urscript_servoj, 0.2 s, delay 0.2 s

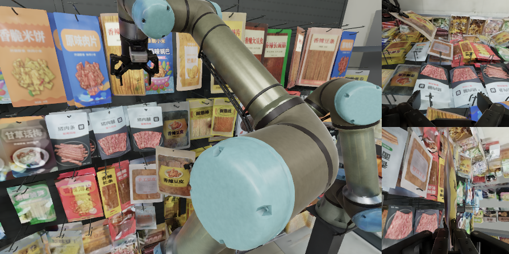R joints 147 -70 123 -216 -91 -2, 257 317 889, 53 79 -31, -84 54 -4, 5. L joints 103 -117 80 -83 -96 10, 307 485 1229, 51 1 -86, -2 100 0, 88. Camera -380 558 1317, 87 -35 -35, -38 -93 0
servoj([2.5624, -1.2142, 2.1453, -3.7676, -1.5876, -0.0298]) # right
rq_move(241) # right
servoj([1.7899, -2.0469, 1.3930, -1.4538, -1.6786, 0.1818]) # left
rq_move(0) # left

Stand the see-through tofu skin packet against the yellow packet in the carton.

servoj([2.6181, -0.7653, 1.9901, -4.0744, -1.8167, -0.0047]) # right
rq_move(255) # right
